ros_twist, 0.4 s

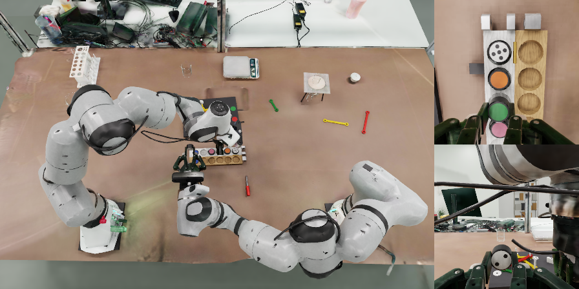R 241 146 169, 100 3 0, 3 -100 1, 29. L 306 21 47, 0 0 -100, -100 -5 0, 29. Camera -300 28 1286, 45 0 -89, 0 -100 0

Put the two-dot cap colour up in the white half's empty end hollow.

right_twist: {linear: {x: 0.001, y: 0.000, z: -0.001}, angular: {x: 0.00, y: 0.00, z: 0.00}}
right_gripper: {position: 0.000}
left_twist: {linear: {x: 0.002, y: -0.003, z: -0.018}, angular: {x: 0.00, y: 0.00, z: 0.00}}
left_gripper: {position: 0.000}
